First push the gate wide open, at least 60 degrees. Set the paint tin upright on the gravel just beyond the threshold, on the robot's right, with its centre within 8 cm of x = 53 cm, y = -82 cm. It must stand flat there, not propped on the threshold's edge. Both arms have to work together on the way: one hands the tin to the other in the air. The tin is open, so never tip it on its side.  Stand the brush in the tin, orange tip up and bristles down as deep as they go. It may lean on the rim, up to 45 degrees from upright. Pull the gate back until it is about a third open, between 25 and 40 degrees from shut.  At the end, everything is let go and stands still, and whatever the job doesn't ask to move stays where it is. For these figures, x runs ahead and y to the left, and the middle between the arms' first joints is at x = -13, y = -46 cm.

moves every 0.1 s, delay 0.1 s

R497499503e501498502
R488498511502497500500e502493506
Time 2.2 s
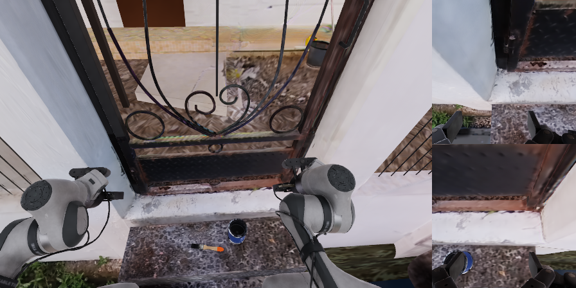C546 R575681363497588547600500507089e574635212 L394681353497587549600500506089e423634204

R474496523504494501500e505485514
R455494536507490501500e507475524
R437495547508486502500e508465535
R422497554509483502500e507458546
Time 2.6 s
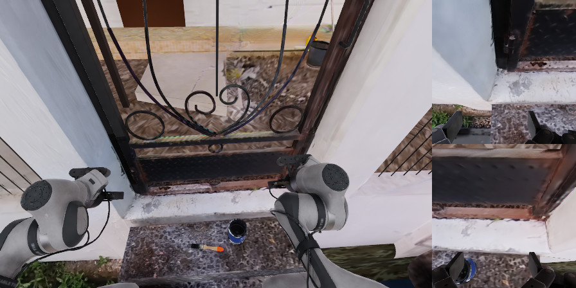C546 R568679369494585552599500512089e575632215 L394681353497587549600500506089e423634204

R409499557510481503500e505453557
R398501557511480503500e501451566
R390504553511480504500e497452573
R384508546511481505500e491456578
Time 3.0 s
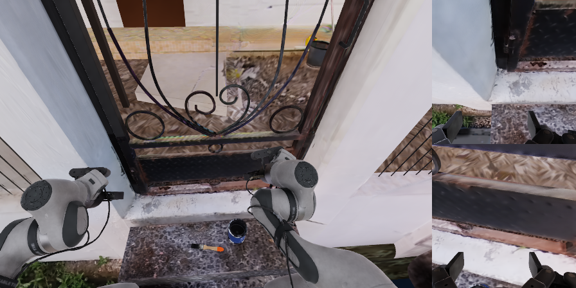C546 R541679382481577561596501529089e577621227 L394681353497587549600500506089e423634204

R383513537511483505500e485461580
R385519526511484505500e479467580
R391523516510486504500e474474577
R401526507509488504500e471480572
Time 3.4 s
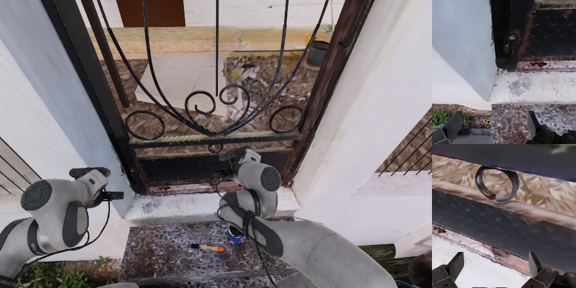C546 R506682390465568565589502546089e573611247 L394681353497587549600500506089e423634204

R412526500508491504500e469486566
R426525495507493503500e469492558
R440523493506495502500e471496548
R455518494505496501500e475498538
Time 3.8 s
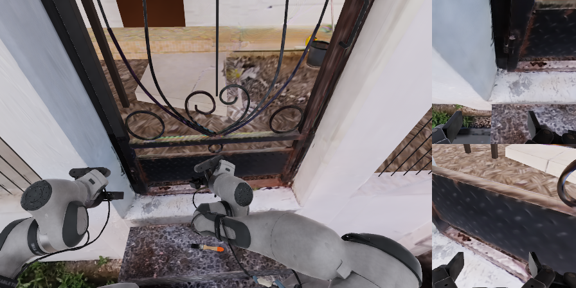C546 R481690386456561566584502554089e566607263 L394681353497587549600500506089e423634204

R470511498504498501500e481500526
R483504502e488500516
R490499504
R495496504
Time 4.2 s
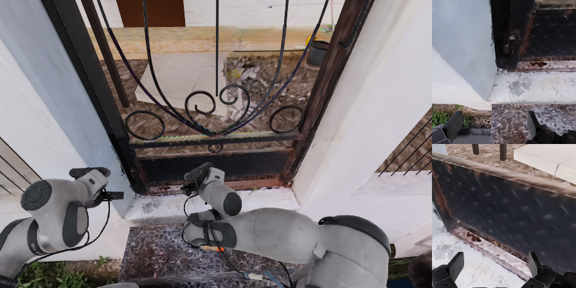C546 R472695384454558567582499557089e561606271 L394681353497587549600500506089e423634204

R496495504
R497495504
R497496504
R498497503
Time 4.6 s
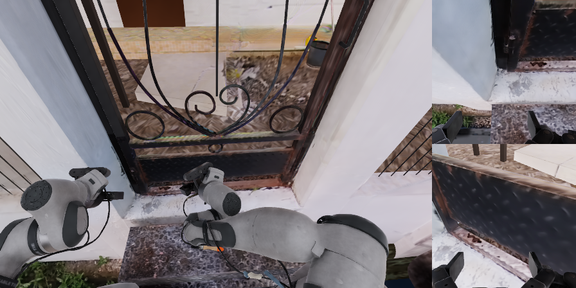C546 R471695384454558567582499557089e560606271 L394681353497587549600500506089e423634204

R499499503
hold
hold
hold
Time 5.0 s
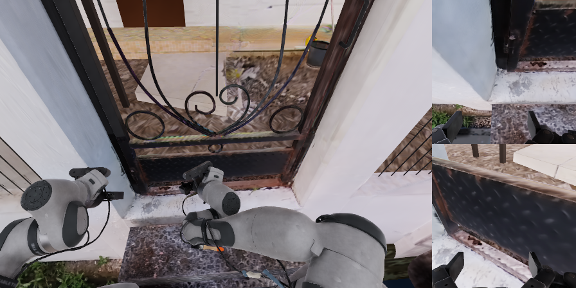C546 R471694385454557568583500556089e560606272 L394681353497587549600500506089e423634204

hold
hold
hold
R491501509501500500460
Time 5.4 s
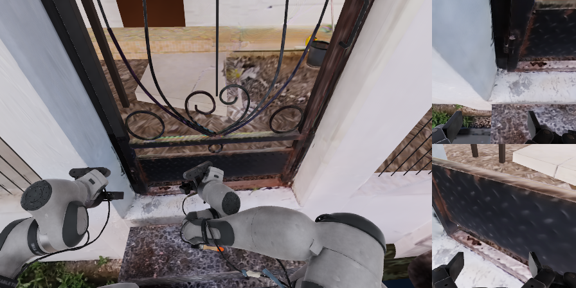C546 R471694385454557568583500556089e560606272 L394681353497587549600500506089e423634204

R482503519501500500460
R474505529502500500460
R469508537502499500460
R469509539502499500460
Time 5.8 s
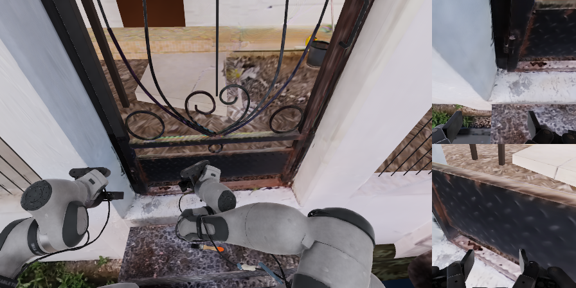C546 R466694388454556568583502555061e556607277 L394681353497587549600500506089e423634204

R471509538502499499460
R479507530502498499460
R485504523502498498465
R492501517503498498476
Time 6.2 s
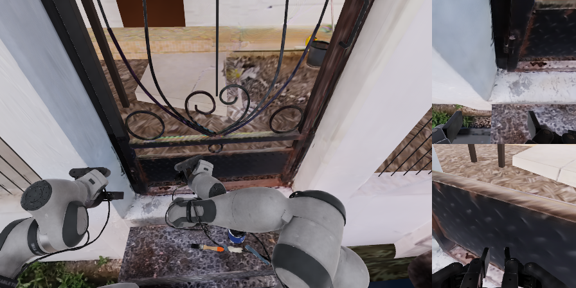C546 R459697398453555569584503555020e551609288 L394681353497587549600500506089e423634204

R496499513503498497485
R497499511503498497500
R498499510502498497500
R499499511502498497500
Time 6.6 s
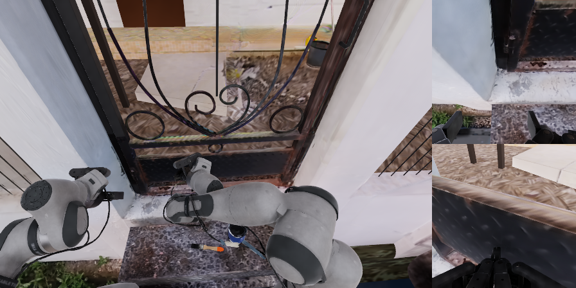C546 R458697401453555569584503555000e549610292 L394681353497587549600500506089e423634204

R500500512502498498500
R501500512502497498500
R501500514502497498500
R502500516502498498500
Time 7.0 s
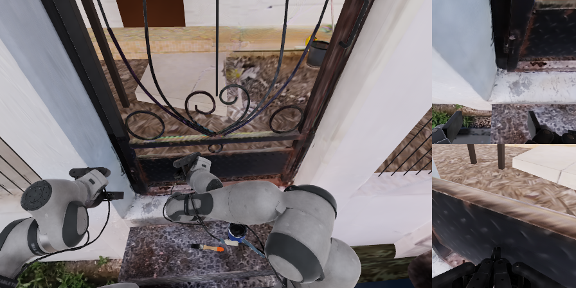C546 R457697402453555569583502555000e549611293 L394681353497587549600500506089e423634204

R502500518
R502500521
R502500523
R502500526502498499500
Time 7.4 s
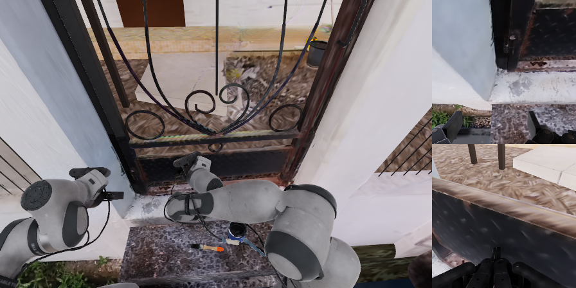C546 R457697403453554569583502555000e549611294 L394681353497587549600500506089e423634204

R502500528502498499500
R501500531
R501500533
R500500536501498499500
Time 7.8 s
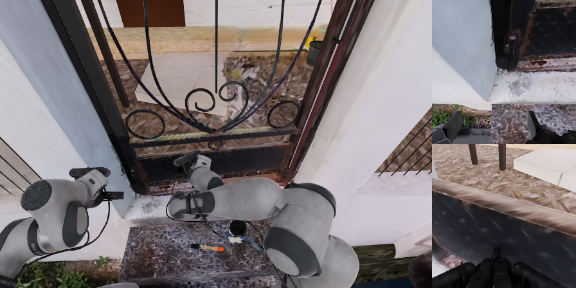C546 R457697405452554569583501556000e549611295 L394681353497587549600500506089e423634204

R500500538
R499500541501498500500
R498500544
R497500547502498500500
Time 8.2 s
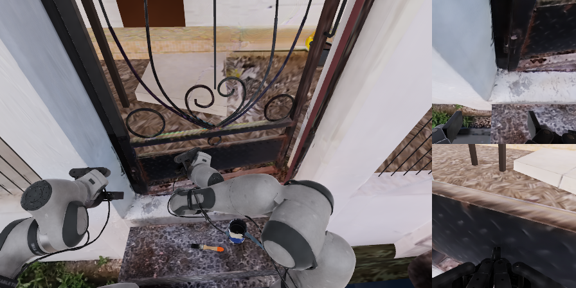C546 R457697410451553569582501557000e549612299 L394681353497587549600500506089e423634204

R495500549
R494500551502498500500
R492500553502497500500
R490500555502497500500
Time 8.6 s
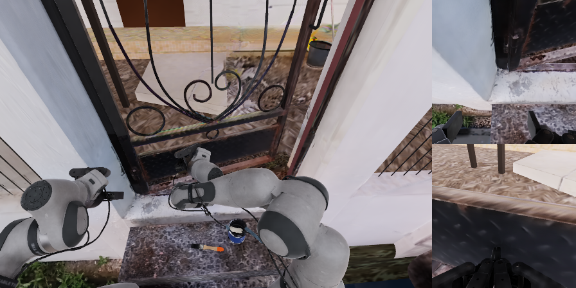C546 R456697417450552569582501558000e548614304 L394681353497587549600500506089e423634204

R488500557502497500500
R485500558503497500500
R483500559503496499500
R481500558504496498500
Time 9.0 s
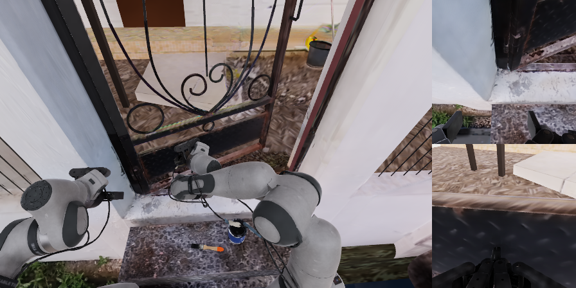C546 R453697426449551569581504558000e547618311 L394681353497587549600500506089e423634204

R479500558505496498500
R477500557505496498500
R474500554505495498500
R471501551505495497500
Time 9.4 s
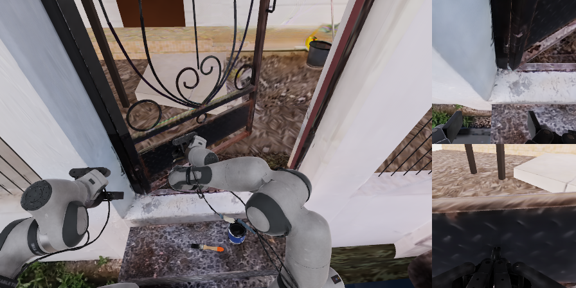C546 R448697437447550569581505559000e544623318 L394681353497587549600500506089e423634204

R500500500500500500500
R500500500
R501502492
R501502493
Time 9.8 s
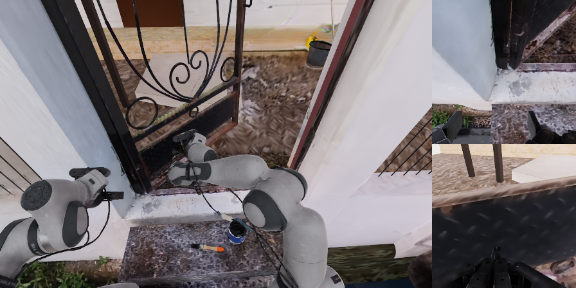C546 R448696441447549569581506558000e544625321 L394681353497587549600500506089e423634204

R500502492
R500502492
R499502492
R499502492
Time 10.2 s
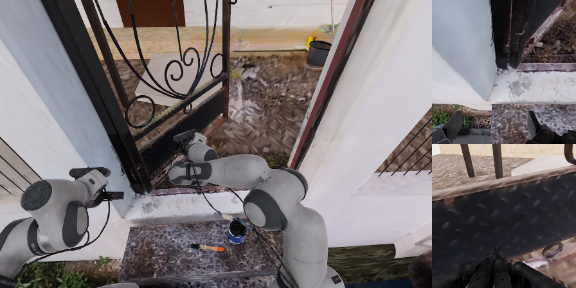C546 R448696441447549569582507558000e544625321 L394681353497587549600500506089e423634204

R500502492
R500501493
R501499495
R501497497
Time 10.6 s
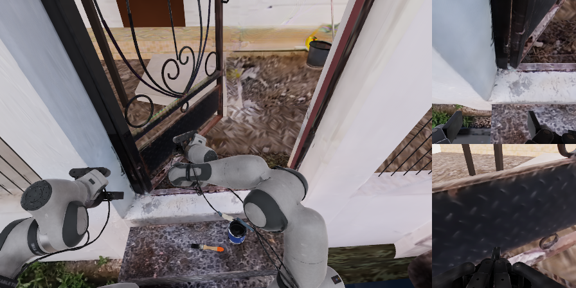C546 R448698440447550569581507558000e544625320 L394681353497587549600500506089e423634204

R500497498
hold
hold
R499502501
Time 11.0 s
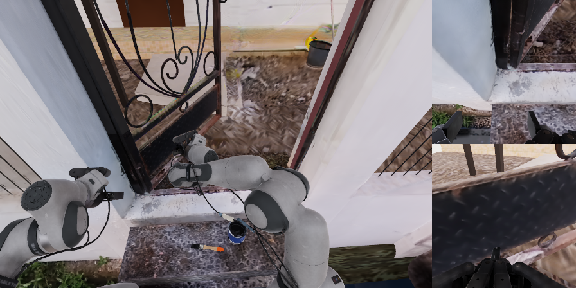C546 R448696439447550569581505558000e544624319 L394681353497587549600500506089e423634204

R499502501
R500501502
R500501502
R499501502
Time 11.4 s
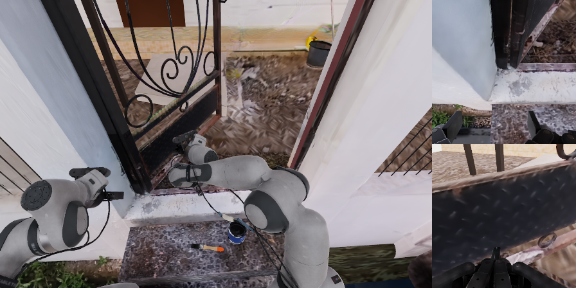C546 R448697439447550569581505559000e544624319 L394681353497587549600500506089e423634204

hold
hold
hold
hold
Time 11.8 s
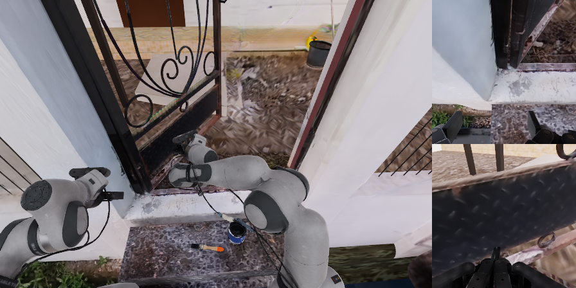C546 R448697439447550569581505559000e544624319 L394681353497587549600500506089e423634204

hold
R492500511501500501500
R485501521502498500500
R478501530503497500500
R474502536503496500500
R474503537504497500500
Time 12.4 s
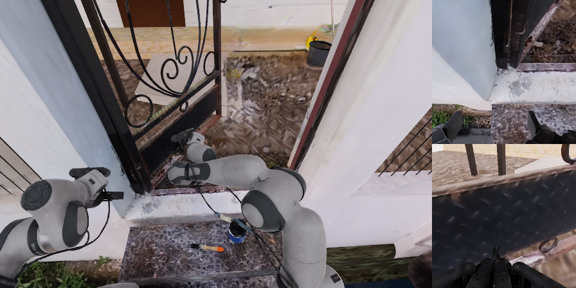C546 R445696443446549568580503560000e542626321 L394681353497587549600500506089e423634204

R475503536504497499500
R479503529503498500500
R481502522
R485501516
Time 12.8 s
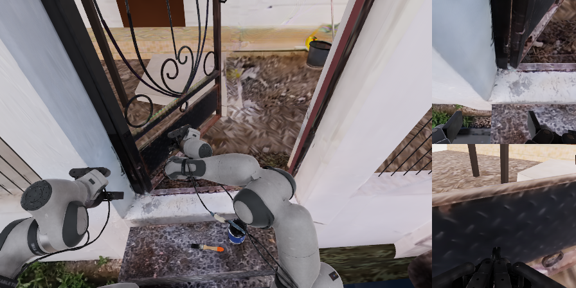C546 R440697450445548568578501563000e538632326 L394681353497587549600500506089e423634204

R487501513
R489501512
R489501511
R490502511
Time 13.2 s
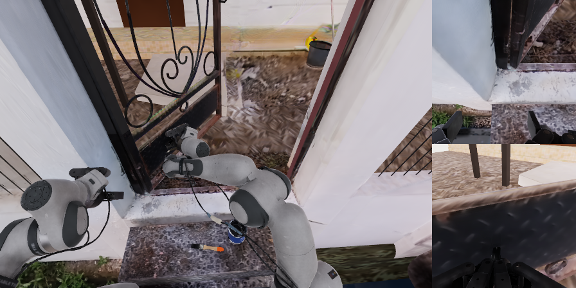C546 R437697452444548568578500563000e535635327 L394681353497587549600500506089e423634204

R489502511
R490502511
R490502511
R488502512
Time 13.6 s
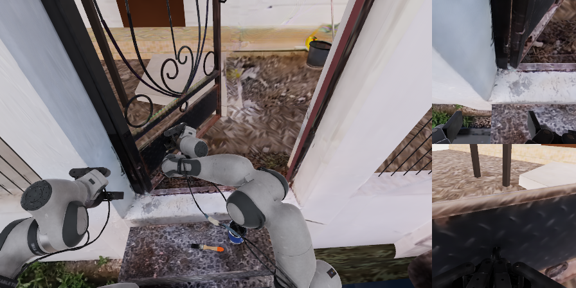C546 R435697454445548568577498564000e533636327 L394681353497587549600500506089e423634204

R486502513500501503500
R484502514500501504500
R483502515500501505500
R481502516500501505500
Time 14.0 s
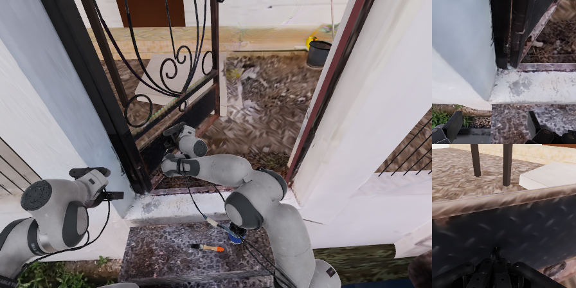C546 R435697454445548568577497564000e532636327 L394681353497587549600500506089e423634204

R480502516500501505500
R479502516500500504500
R479502516500500505500
R479502516499501505500
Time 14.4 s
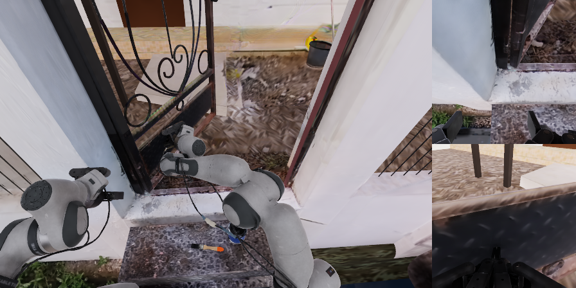C546 R432697456444548568576497564000e531639328 L394681353497587549600500506089e423634204

R480502515500501504500
R480502514500501504500
R483502512500501504500
R486502510499501505500
